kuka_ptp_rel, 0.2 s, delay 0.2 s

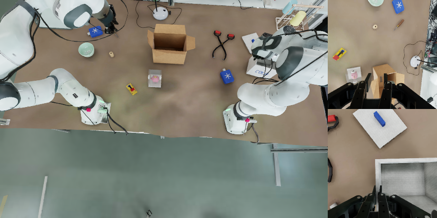R joints -25 -13 9 -161 5 156 -5, 394 -648 127, 14 -4 -99, -25 -97 0, 7. L joints -43 -43 -1 -135 10 110 -132, 315 283 464, 34 -8 -94, 94 -4 34, 31. Camera -317 -10 1201, 26 1 -97, 6 -100 1

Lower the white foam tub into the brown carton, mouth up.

R: PTP_REL {A1 1.70, A2 -1.30, A3 1.82, A4 5.33, A5 -0.12, A6 -6.60, A7 3.27}
R: GRIP(0.4)
L: GRIP(30.5)
